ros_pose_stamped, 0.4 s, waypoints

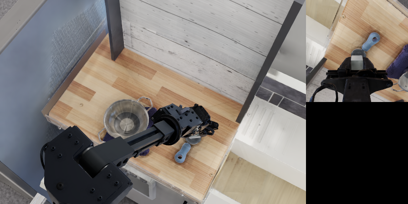R 299 -76 46, 28 -1 -96, -51 84 -16, 23. Camera -7 -147 819, 38 21 -90, 49 -87 0
pose: {position: {x: 0.2987, y: -0.0759, z: 0.0458}, orientation: {x: -0.276, y: 0.951, z: -0.046, w: 0.135}}
gripper: {position: 0.0231}

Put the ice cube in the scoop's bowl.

pose: {position: {x: 0.2972, y: -0.0769, z: 0.0346}, orientation: {x: -0.274, y: 0.952, z: -0.045, w: 0.132}}
gripper: {position: 0.0000}
